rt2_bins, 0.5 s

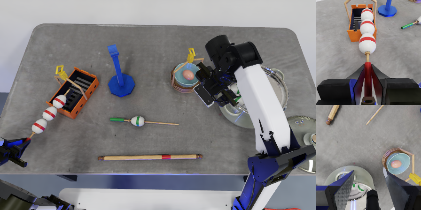R 361 -183 222, 15 4 -99, 79 59 15, 57. L 219 442 113, 69 -33 -64, -45 -89 -3, 13. Camera -6 -1 852, 45 -1 -89, 1 -100 2

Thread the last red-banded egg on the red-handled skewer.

0 128 128 128 128 128 128 87 171 118 123 130 134 131 255
